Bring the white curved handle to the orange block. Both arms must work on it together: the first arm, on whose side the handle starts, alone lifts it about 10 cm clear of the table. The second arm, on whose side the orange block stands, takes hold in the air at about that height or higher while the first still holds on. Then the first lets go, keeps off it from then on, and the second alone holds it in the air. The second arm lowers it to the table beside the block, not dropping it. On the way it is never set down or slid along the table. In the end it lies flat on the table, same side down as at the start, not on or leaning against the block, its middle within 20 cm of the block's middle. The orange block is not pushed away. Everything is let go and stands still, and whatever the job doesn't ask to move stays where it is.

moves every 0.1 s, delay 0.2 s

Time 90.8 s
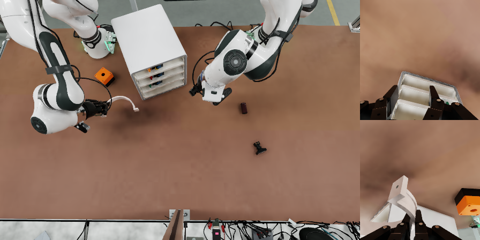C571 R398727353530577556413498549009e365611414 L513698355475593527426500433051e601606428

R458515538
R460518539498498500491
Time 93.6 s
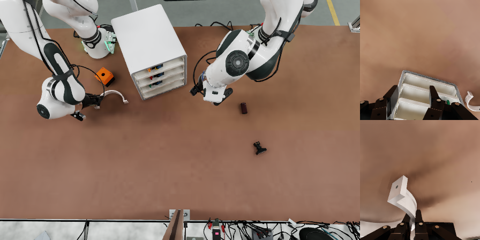C571 R376757375528579555412498547009e361612413 L513697356475593528426500433051e601606428

R500508499500500499540
R500508499500500499540
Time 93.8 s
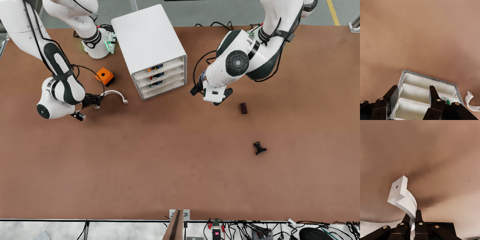C571 R376757375528579555412498547009e361612413 L513697356475593528426500433051e601606428

R500508499500500499540
R501505499500500499530
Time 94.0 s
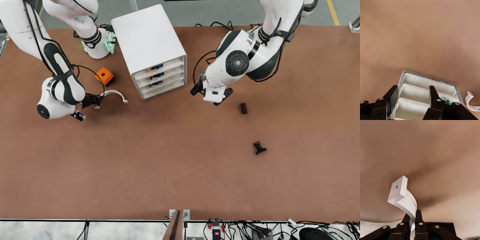C571 R376758375527579555412498547021e361612413 L513697356475593528426500433051e601606428

R501500498500500499518
R501496497499500499506
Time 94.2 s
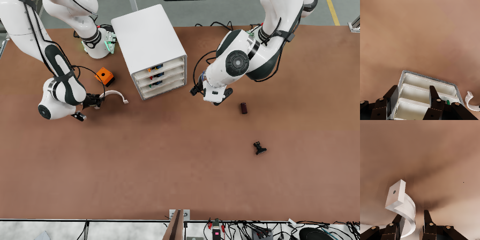C571 R376760376527578556412498547046e361613412 L513697356475593528426500433051e601606428

R501495498
R501495500
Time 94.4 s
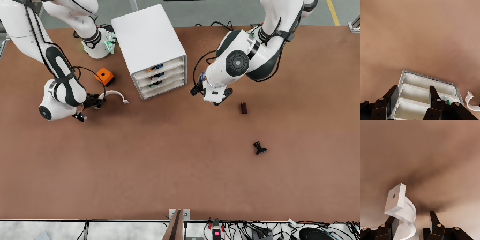C571 R376761375528578555412498547051e361613411 L513697356475593528426500433051e601606428

R501495502
R500496503
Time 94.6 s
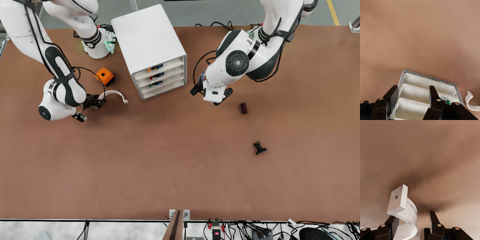C571 R376761375528579555412499547052e361613411 L513697356475593528426500433051e601606428

R500496503
R500496503
R500496503
R498483499
R496470495
R492451489
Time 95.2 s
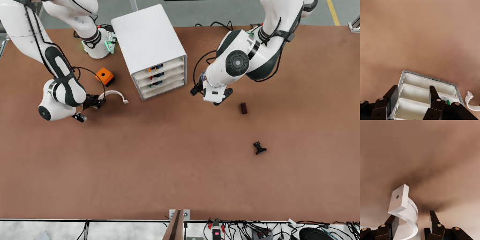C571 R376760374528579555412499547052e361613412 L513697356475593528426500433051e601606428

R488438483
R485433480
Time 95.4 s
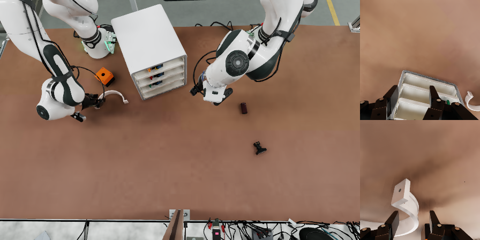C571 R376755374530578555412501547052e360611414 L513697356475593528426500433051e601606428

R482434480501500504500
R484457487501500505500
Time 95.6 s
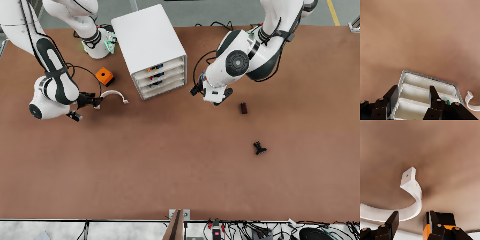C571 R376744370532578554412503547052e359608419 L513697356475593528426500433051e601606428

R487479493502500505500
R489497499502499506500
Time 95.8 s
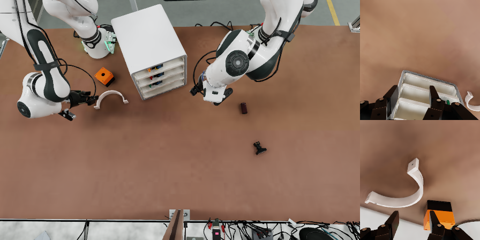C571 R375734367532578553412504547052e359606422 L513697356475593528426500433051e601606428

R490505502503499506500
R491507502503499506500
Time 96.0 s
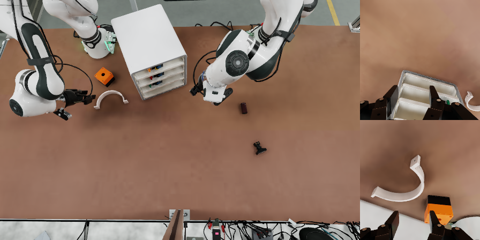C571 R374732367533579553412505548052e359605424 L513697356475593528426500433051e601606428

R491507501503499505500
R493506500503499504500
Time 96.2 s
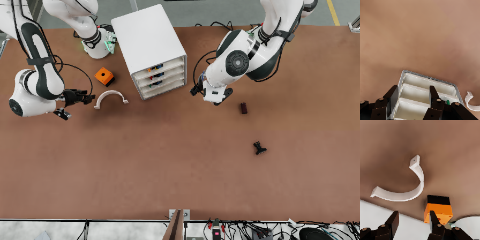C571 R374732367531579553412503547052e359605424 L513697356475593528426500433051e601606428

R496505499502500503500
R498504498
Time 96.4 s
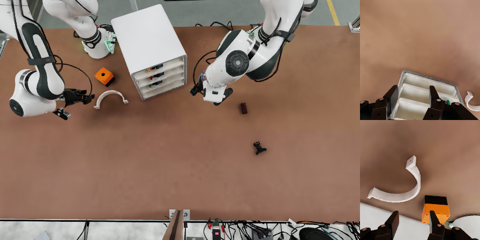C571 R372732368530579554412501547052e359605424 L513697356475593528426500433051e601606428

R500502496
R500501496
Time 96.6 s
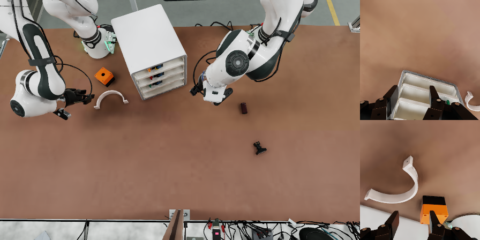C571 R372733368529578555412499548052e359605423 L513697356475593528426500433051e601606428

R500500497
hold
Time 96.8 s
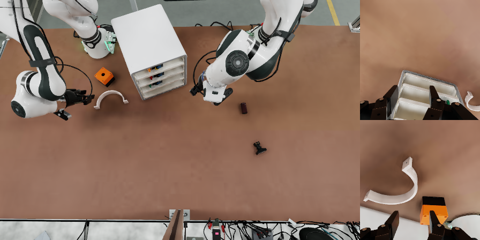C571 R372734367528579555412499547052e359606422 L513697356475593528426500433051e601606428

hold
hold
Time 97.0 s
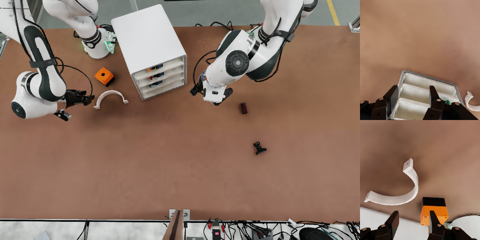C571 R372734367528579555412499547052e359606422 L513697356475593528426500433051e601606428

hold
hold
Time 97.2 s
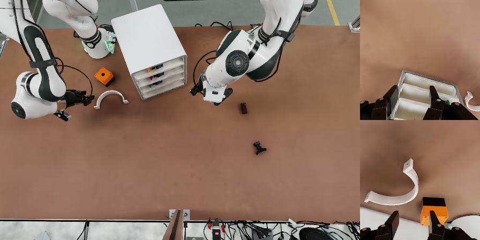C571 R372734367528579555412499547052e359606422 L513697356475593528426500433051e601606428

hold
hold
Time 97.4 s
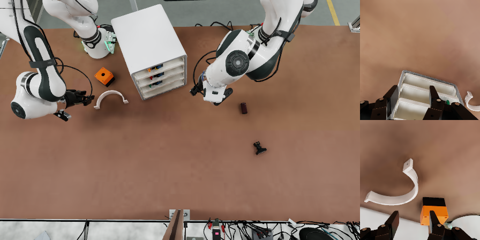C571 R372734367528579555412499547052e359606422 L513697356475593528426500433051e601606428

hold
hold
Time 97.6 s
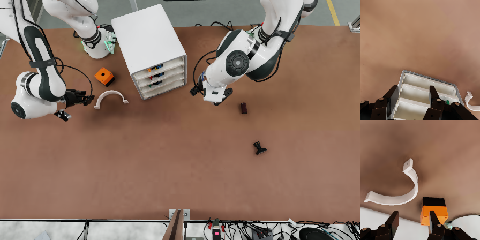C571 R372734367528579555412499547052e359606422 L513697356475593528426500433051e601606428

hold
hold
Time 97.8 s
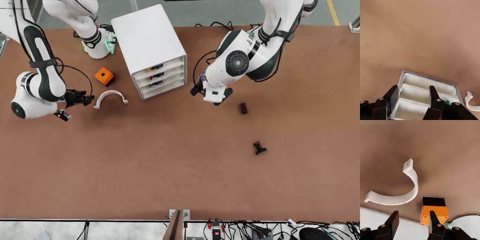C571 R372734367528579555412499547052e359606422 L513698356475593528426500433051e601606428

hold
hold
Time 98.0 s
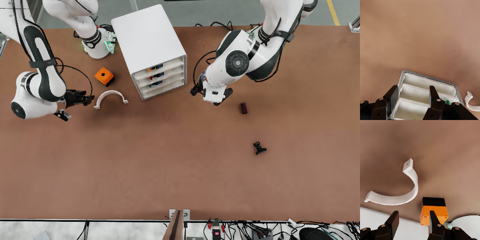C571 R372734367528579555412499547052e359606422 L513698356475593528426500433051e601606428

hold
hold
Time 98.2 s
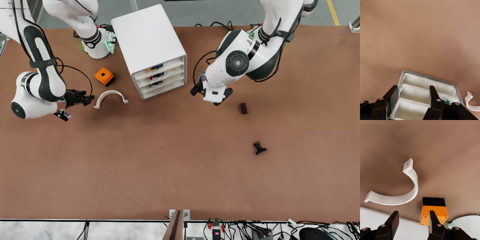C571 R372734367528579555412499547052e359606422 L513698356475593528426500433051e601606428

done
